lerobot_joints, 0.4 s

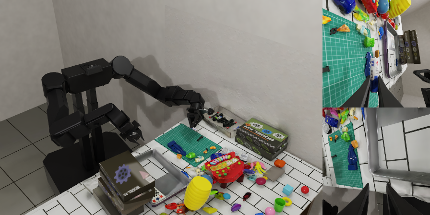R joints -80 14 63 -87 -101 -69 60, 654 19 141, 29 48 -83, 0 -87 -50, 27. L joints 39 -42 -8 83 96 22 -69, 666 336 101, 59 -68 -43, -3 -56 83, 12. Torso joints 160. Base. Camera 1784 -620 1225, -68 46 -56, 56 83 0
{"right_j1.pos": -79.9, "right_j2.pos": 14.4, "right_j3.pos": 63.2, "right_j4.pos": -86.7, "right_j5.pos": -101.2, "right_j6.pos": -68.8, "right_j7.pos": 60.2, "right_grip.pos": 27, "left_j1.pos": 38.8, "left_j2.pos": -42.2, "left_j3.pos": -7.9, "left_j4.pos": 82.6, "left_j5.pos": 96.4, "left_j6.pos": 21.7, "left_j7.pos": -69.2, "left_grip.pos": 12, "t1.pos": 160.0, "forward.pos": 0.0, "left.pos": 0.0, "turn_left.pos": 0.0}

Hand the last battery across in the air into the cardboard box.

{"right_j1.pos": -86.7, "right_j2.pos": 14.4, "right_j3.pos": 73.3, "right_j4.pos": -83.7, "right_j5.pos": -100.3, "right_j6.pos": -71.6, "right_j7.pos": 65.8, "right_grip.pos": 28, "left_j1.pos": 44.0, "left_j2.pos": -46.4, "left_j3.pos": -13.3, "left_j4.pos": 76.0, "left_j5.pos": 90.5, "left_j6.pos": 18.0, "left_j7.pos": -72.3, "left_grip.pos": 5, "t1.pos": 160.0, "forward.pos": 0.0, "left.pos": 0.0, "turn_left.pos": 0.0}
